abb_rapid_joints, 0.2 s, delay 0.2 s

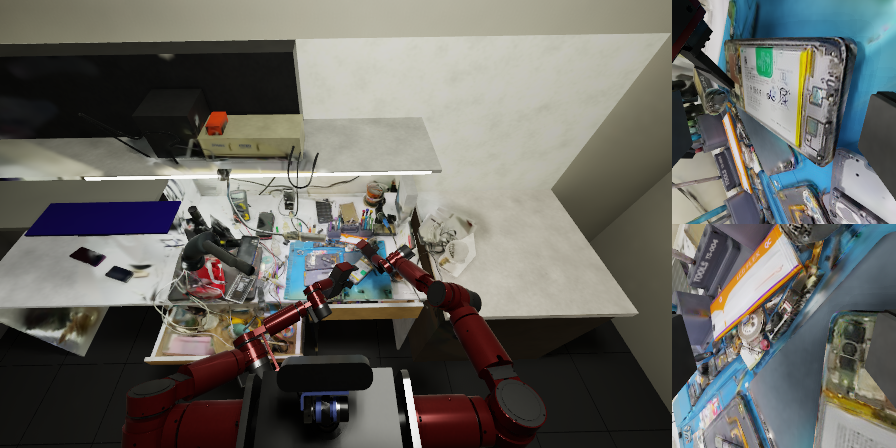R joints -15 97 119 20 -55 10 84, 692 -160 66, 72 19 -67, -45 -61 -66, 77. L joints -124 -122 144 -44 6 39 68, 565 -87 64, 54 -57 -62, -43 45 -78, 78. Camera -70 -20 1186, 64 -1 -77, -2 -100 -1
T_ROB_R: MoveAbsJ [-15.2,96.8,118.6,20.5,-55.1,10.2,84.1], vmax, fine, tool0;
T_ROB_R: g_MoveTo 77.1;
T_ROB_L: MoveAbsJ [-124.2,-122.5,144.3,-44.1,5.5,38.9,68.2], vmax, fine, tool0;
T_ROB_L: g_MoveTo 77.7;

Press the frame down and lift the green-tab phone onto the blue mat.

T_ROB_R: g_MoveTo 78.0;
T_ROB_L: MoveAbsJ [-126.7,-125.4,142.9,-34.2,6.5,32.9,67.1], vmax, fine, tool0;
